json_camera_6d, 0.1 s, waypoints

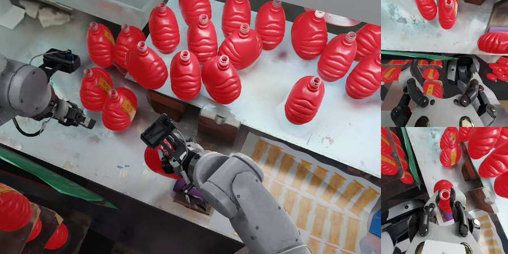R -58 49 846, -56 -23 80, 68 -68 28, 24. L -275 -22 817, 7 19 98, 95 28 -12, 106. Camera 1037, 0 -40 -92
{"right": {"position": [-0.058, 0.049, 0.846], "rotation": [-0.476, -0.701, -0.530, 0.680, -0.676, 0.283], "gripper": 0.024}, "left": {"position": [-0.275, -0.022, 0.817], "rotation": [0.293, -0.942, 0.164, 0.954, 0.276, -0.120], "gripper": 0.106}}

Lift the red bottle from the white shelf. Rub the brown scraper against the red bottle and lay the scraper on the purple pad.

{"right": {"position": [-0.096, 0.050, 0.856], "rotation": [-0.478, -0.698, -0.534, 0.669, -0.683, 0.293], "gripper": 0.000}, "left": {"position": [-0.306, -0.040, 0.804], "rotation": [0.294, -0.941, 0.169, 0.954, 0.277, -0.117], "gripper": 0.114}}
